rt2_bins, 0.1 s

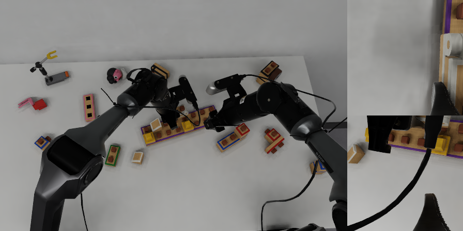R 309 -131 166, 18 42 -89, 45 -84 -31, 47. L 387 -20 59, 9 -24 -97, -96 -28 -2, 31. Camera 5 1 853, 43 -3 -90, -6 -100 1

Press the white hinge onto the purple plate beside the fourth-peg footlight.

0 125 126 130 131 131 114 135 128 128 128 128 128 128 204
